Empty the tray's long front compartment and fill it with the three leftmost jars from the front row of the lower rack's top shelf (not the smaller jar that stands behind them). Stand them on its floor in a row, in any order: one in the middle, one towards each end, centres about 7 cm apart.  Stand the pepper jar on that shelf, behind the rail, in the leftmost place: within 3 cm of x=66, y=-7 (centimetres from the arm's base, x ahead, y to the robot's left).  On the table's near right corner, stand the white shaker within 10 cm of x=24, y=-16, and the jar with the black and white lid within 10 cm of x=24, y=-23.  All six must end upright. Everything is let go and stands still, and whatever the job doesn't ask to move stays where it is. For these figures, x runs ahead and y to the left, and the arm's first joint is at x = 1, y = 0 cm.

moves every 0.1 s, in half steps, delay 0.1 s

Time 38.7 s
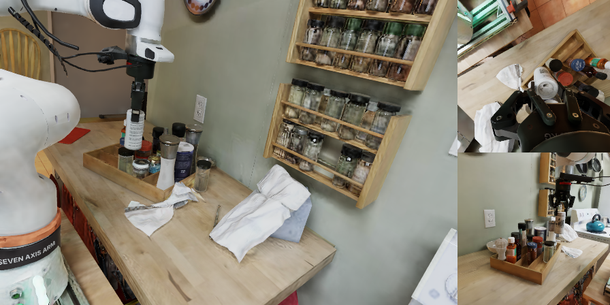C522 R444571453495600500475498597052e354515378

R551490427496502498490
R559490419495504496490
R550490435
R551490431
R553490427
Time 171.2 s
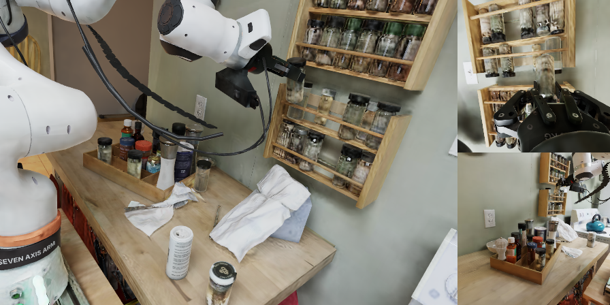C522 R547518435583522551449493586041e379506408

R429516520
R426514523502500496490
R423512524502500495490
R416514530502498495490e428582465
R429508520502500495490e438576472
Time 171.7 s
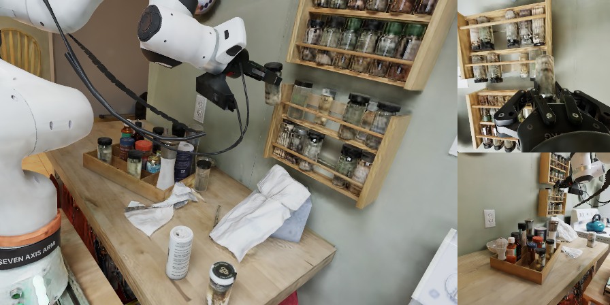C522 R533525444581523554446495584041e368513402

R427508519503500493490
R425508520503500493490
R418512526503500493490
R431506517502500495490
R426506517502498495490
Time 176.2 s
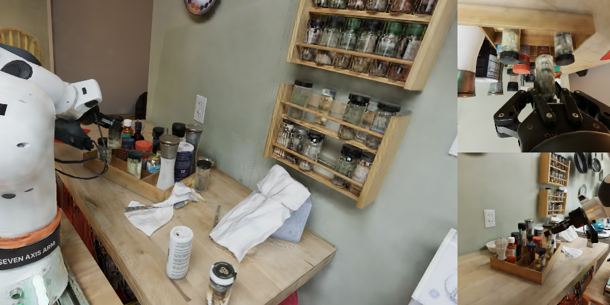C522 R423590475535554577409500542041e351517340

R517508506507500494490
R515502507509500495490
R513498506509500495490e483576479
R510496507509502495490e486576478
R512494508509502495490
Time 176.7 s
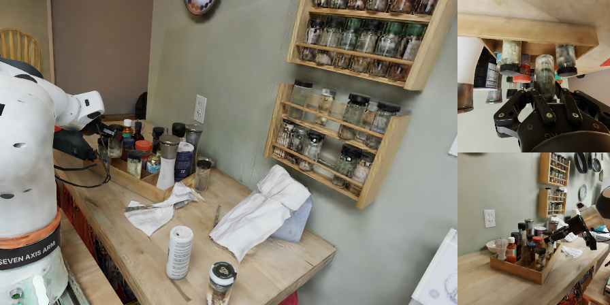C522 R423597474534555577408500540041e348525341

R512494508509502495490
R511492509509502495490
R511488509509502495490
R510482511508502497490e495556482
R508478510508502497490e495548482
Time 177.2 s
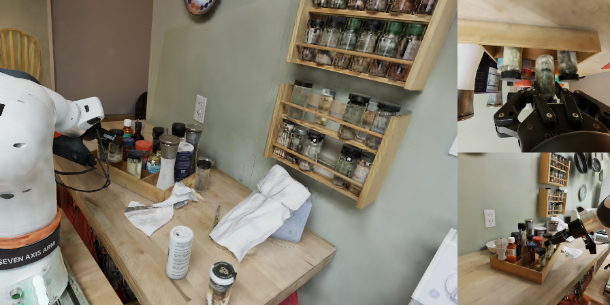C522 R424601474534554577409501540041e347531339

R508474510508500497490
R509474509507500494490
R507474508507500494490
R508474506507502494490
R506474505506502496490
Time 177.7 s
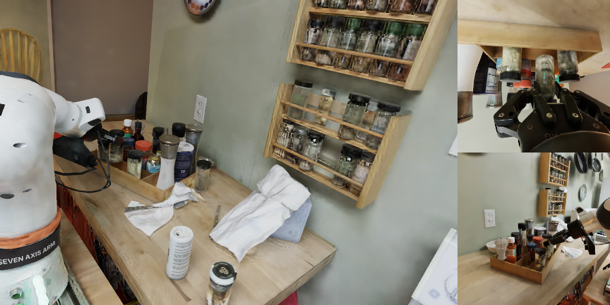C522 R424601475534554577409500540041e346534339

R506474507506502496490
R506472507506500496490
R506472507506500496490
R506472507506500496490
R506472505506500496490
R506472505506502496490
R505474504506500496490
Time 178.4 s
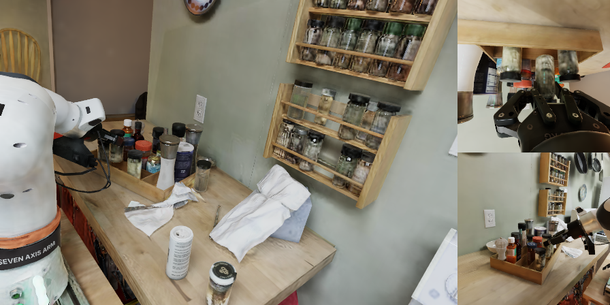C522 R424601475534554577409500541041e346535339

R503476503506500496490
R501478503
R501478503
R499480502
R499480502
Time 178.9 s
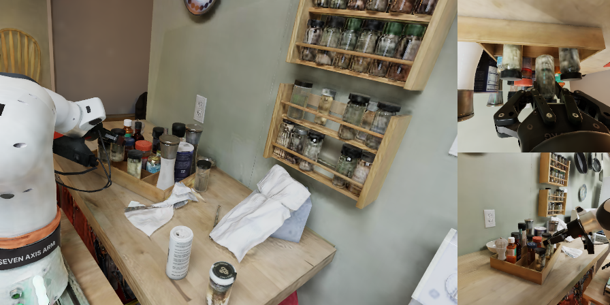C522 R425600475535553578409500541041e346536339

R499482502
R499482502
R499482502e501510487
R499482502
R499482502
R499482502
R502498501
R504514502503502497490
R506534501
R505546502e494576493
R508542506e496578494
R511536509
R510528511
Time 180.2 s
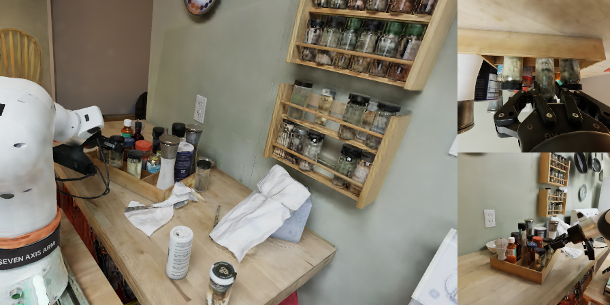C522 R425607474535553577409501541041e346542338

R508524510
R507520510
R505518509e501546498
R505514509e502540496
R505516509
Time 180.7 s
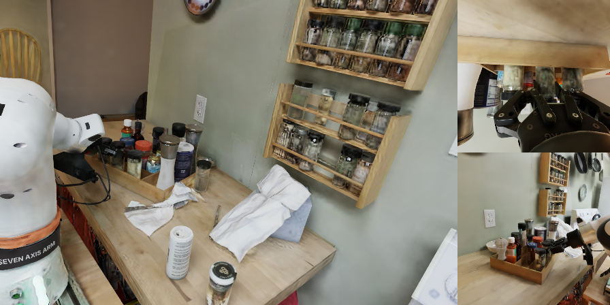C522 R426611474536552578409501541041e346550337

R503516508
R501514507
R501508507
R501504507
R501500507
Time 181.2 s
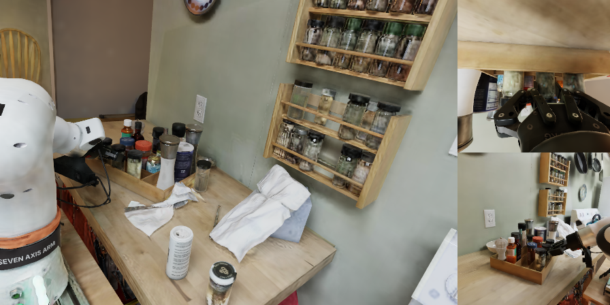C522 R426614474536552577409502541041e346553337

R499500506
R500500504
R500500504
R500500504
R500500504
R500500504
R500500504
R500502504
hold
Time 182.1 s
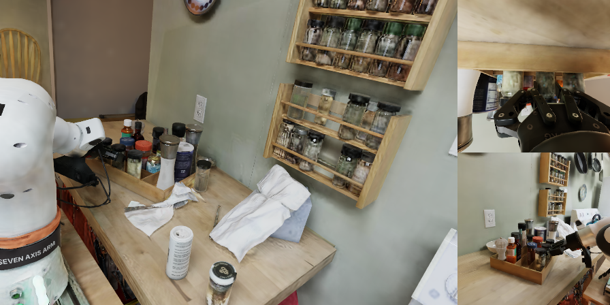C522 R426614475536551578409501542041e346554337

hold
R502500501500500500516
R502500501500500500516
R502500501500500500516
R500502500500500500509
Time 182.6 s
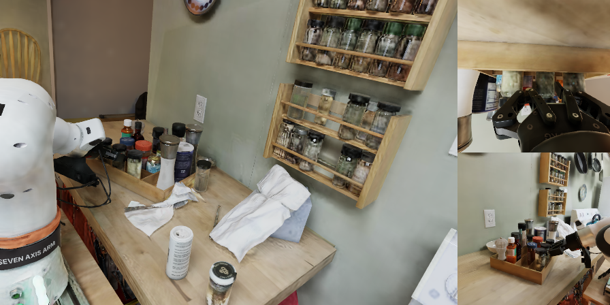C522 R426614475536551578409501542051e346555337

hold
R498504499
R498504499
R499504497
R499504497
R499504497
R499504497
R494488489
R490474478
R484456468
R480440458
